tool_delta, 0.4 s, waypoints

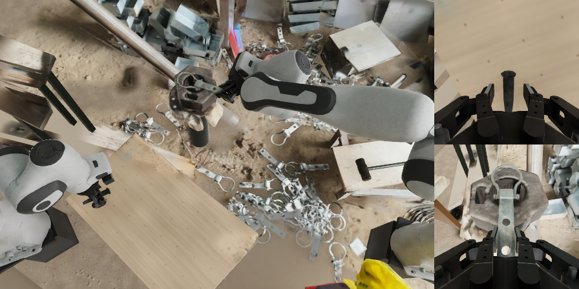R 8 885 616, -65 72 24, 35 1 93, 23. L -380 952 275, 0 100 0, 48 0 -88, 45. Camera 1311, -1 91 42, 100 1 0

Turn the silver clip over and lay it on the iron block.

R500500500499500500482 L500500500500500500496
